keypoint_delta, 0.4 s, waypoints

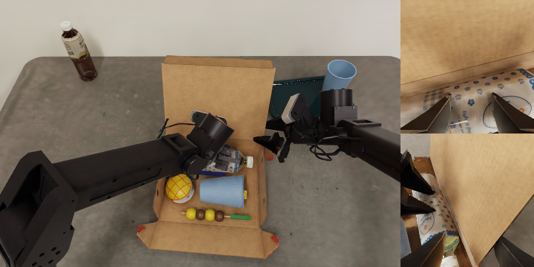R 142 588 412, -78 51 36, 47 9 88, 46. L 18 641 392, 19 80 57, 95 0 -32, 39. Camera 718, -1 82 57, 100 1 0

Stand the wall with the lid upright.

R495496498496492496487493491 L500503500503504492495503497
